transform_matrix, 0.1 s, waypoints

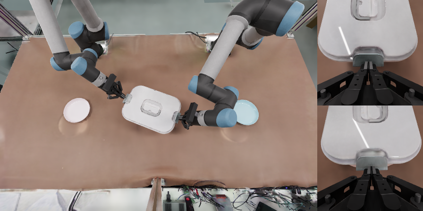R 480 -205 170, 22 52 -82, 92 -39 0, 1. L 629 149 171, -22 -52 -83, -92 39 0, 1. Camera 822 27 940, -34 -1 -94, 2 100 -2
right matrix: 0.322 0.921 0.217 0.480 0.757 -0.389 0.525 -0.205 0.568 -0.005 -0.823 0.170; gripper: 0.001
left matrix: -0.318 -0.922 -0.223 0.629 -0.762 0.388 -0.519 0.149 0.564 0.005 -0.826 0.171; gripper: 0.001

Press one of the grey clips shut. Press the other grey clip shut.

right matrix: 0.380 0.922 0.078 0.488 0.904 -0.388 0.180 -0.183 0.197 0.002 -0.980 0.182; gripper: 0.000
left matrix: -0.379 -0.922 -0.077 0.618 -0.905 0.387 -0.177 0.125 0.193 0.003 -0.981 0.181; gripper: 0.000
